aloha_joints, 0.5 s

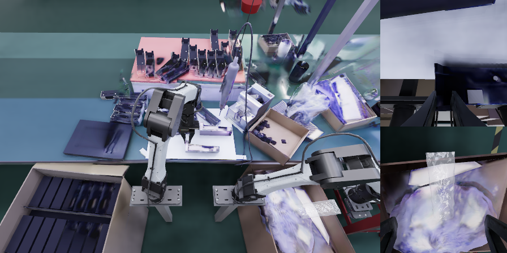R joints -94 125 89 -48 -1 -8, -24 -604 10, 1 -12 -99, -100 -8 0, 97. L joints -23 117 82 -83 10 -20, 231 43 62, -49 1 -87, 0 -100 -1, 17. Camera -197 44 843, 54 -2 -84, -1 -100 1
[-0.393, 2.034, 1.432, -1.455, 0.179, -0.349, 0.18, -1.637, 2.179, 1.560, -0.830, -0.018, -0.142, 0.99]

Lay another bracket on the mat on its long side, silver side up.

[-0.393, 2.035, 1.434, -1.465, 0.184, -0.339, 0.03, -1.637, 2.179, 1.560, -0.830, -0.018, -0.142, 1.00]
